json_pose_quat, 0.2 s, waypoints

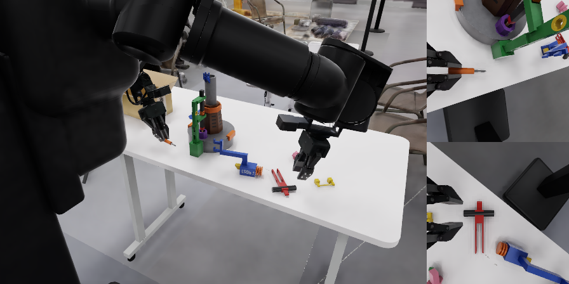R 417 -339 68, -17 19 -97, 75 66 0, 33. L 364 151 53, -8 -50 -86, -99 14 0, 12. Camera -345 -555 631, 70 48 -52, 56 -83 -1
{"right": {"position": [0.417, -0.339, 0.068], "rotation": [0.118, -0.406, -0.905, -0.052], "gripper": 0.033}, "left": {"position": [0.364, 0.151, 0.053], "rotation": [0.198, 0.632, -0.730, 0.169], "gripper": 0.012}}

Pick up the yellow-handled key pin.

{"right": {"position": [0.417, -0.339, 0.069], "rotation": [0.118, -0.408, -0.904, -0.052], "gripper": 0.034}, "left": {"position": [0.367, 0.167, 0.051], "rotation": [0.196, 0.630, -0.733, 0.166], "gripper": 0.000}}
